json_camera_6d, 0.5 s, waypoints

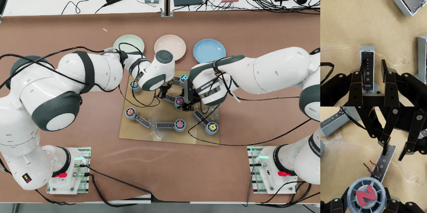R 106 -23 1066, -60 25 76, 2 -94 33, 60. L 26 -76 1072, 2 33 94, 40 -87 30, 31. Camera 1037, -3 -34 -94
{"right": {"position": [0.106, -0.023, 1.066], "rotation": [-0.799, -0.210, -0.564, 0.017, -0.945, 0.327], "gripper": 0.060}, "left": {"position": [0.026, -0.076, 1.072], "rotation": [-0.915, -0.374, 0.152, 0.403, -0.866, 0.296], "gripper": 0.031}}

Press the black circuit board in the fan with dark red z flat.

{"right": {"position": [0.108, -0.021, 1.071], "rotation": [-0.803, -0.223, -0.552, 0.027, -0.940, 0.340], "gripper": 0.020}, "left": {"position": [0.030, -0.080, 1.077], "rotation": [-0.912, -0.380, 0.155, 0.410, -0.861, 0.302], "gripper": 0.031}}
